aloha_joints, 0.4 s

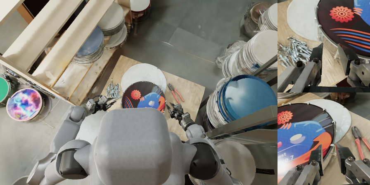R joints -99 57 25 107 18 -8 -9, 345 -203 151, 73 38 -57, 46 -89 0, 25. L joints 77 -49 -17 -98 -11 10 37, 383 169 151, 47 -63 -62, -80 -59 -1, 26. Camera -1 -15 1415, 33 1 -95, -2 -100 -2
[1.337, -0.863, -0.294, -1.708, -0.184, 0.173, 0.642, 0.30, -1.720, 0.989, 0.428, 1.864, 0.318, -0.133, -0.159, 0.28]

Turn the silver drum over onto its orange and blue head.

[0.965, -0.886, -0.098, -1.386, -0.094, 0.015, 0.947, 0.28, -1.744, 0.927, 0.410, 1.774, 0.293, -0.013, -0.251, 0.28]
